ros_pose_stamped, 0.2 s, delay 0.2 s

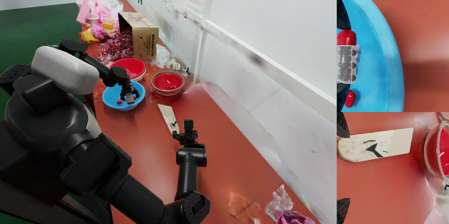R 530 -156 101, 61 56 -56, 68 -73 0, 91. L 513 334 88, 21 28 -94, -84 55 -2, 78. Camera -18 -500 966, 51 44 -73, 65 -76 0
right_pose: {position: {x: 0.5296, y: -0.1559, z: 0.1007}, orientation: {x: -0.823, y: -0.322, z: -0.436, w: 0.170}}
right_gripper: {position: 0.0914}
left_pose: {position: {x: 0.5125, y: 0.3339, z: 0.0883}, orientation: {x: -0.470, y: 0.865, z: 0.072, w: 0.160}}
left_gripper: {position: 0.0783}

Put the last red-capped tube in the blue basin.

right_pose: {position: {x: 0.5299, y: -0.1559, z: 0.1009}, orientation: {x: -0.823, y: -0.322, z: -0.436, w: 0.170}}
right_gripper: {position: 0.0922}
left_pose: {position: {x: 0.4907, y: 0.3770, z: 0.0261}, orientation: {x: -0.472, y: 0.864, z: 0.083, w: 0.153}}
left_gripper: {position: 0.0657}
